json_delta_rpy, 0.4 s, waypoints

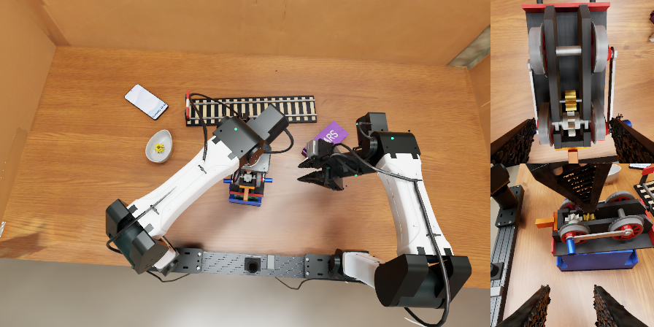R 232 -114 226, -3 80 -60, 98 -8 -16, 31. L 261 26 207, 18 -6 -98, -10 -99 5, 55. Camera 28 31 901, 31 1 -95, 5 -100 1

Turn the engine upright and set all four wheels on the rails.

{"right": {"position": {"x": -0.2, "y": 0.0, "z": -0.6}}, "left": {"position": {"x": 8.9, "y": 0.2, "z": -17.4}, "rotation": {"roll": 1.8, "pitch": -0.9, "yaw": 1.9}, "grip": 0.60}}
